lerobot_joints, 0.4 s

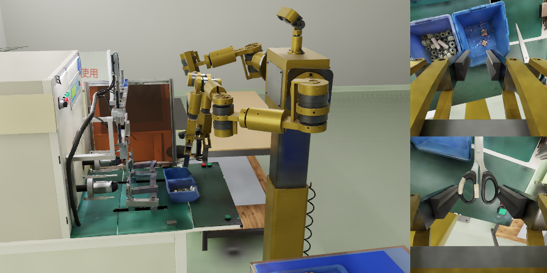R joints -17 72 13 -96 70 99 72, 326 -179 96, 8 2 -100, 30 -96 0, 65. L joints 3 110 2 -49 -81 81 -77, 406 -49 129, 13 -12 -98, -16 -98 10, 28. Camera 513 1776 917, -10 -93 -34, -99 10 0
{"right_j1.pos": -16.8, "right_j2.pos": 72.1, "right_j3.pos": 12.6, "right_j4.pos": -95.9, "right_j5.pos": 69.8, "right_j6.pos": 98.6, "right_j7.pos": 72.4, "right_grip.pos": 72, "left_j1.pos": 3.4, "left_j2.pos": 109.7, "left_j3.pos": 1.9, "left_j4.pos": -49.5, "left_j5.pos": -80.9, "left_j6.pos": 80.8, "left_j7.pos": -76.5, "left_grip.pos": 30}

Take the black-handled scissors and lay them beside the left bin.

{"right_j1.pos": -13.9, "right_j2.pos": 78.9, "right_j3.pos": 14.0, "right_j4.pos": -91.5, "right_j5.pos": 71.3, "right_j6.pos": 100.5, "right_j7.pos": 67.0, "right_grip.pos": 59, "left_j1.pos": -0.7, "left_j2.pos": 109.2, "left_j3.pos": -0.8, "left_j4.pos": -45.0, "left_j5.pos": -89.0, "left_j6.pos": 85.6, "left_j7.pos": -86.1, "left_grip.pos": 32}
